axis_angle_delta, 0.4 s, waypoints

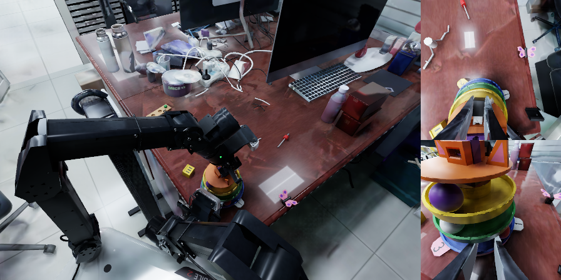R 243 29 21, 94 -23 -27, -24 -97 -1, 25. L 323 9 124, 41 -36 -84, -69 -72 -3, 18. Camera -43 -61 654, 61 24 -75, 36 -93 0

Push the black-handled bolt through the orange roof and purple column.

right position: -0.2 -0.4 -1.1; rotation: 0.08 0.98 -0.16 3.4; gripper: 2.4
left position: -0.8 0.7 -0.5; rotation: 0.63 0.77 0.04 1.8; gripper: 0.0
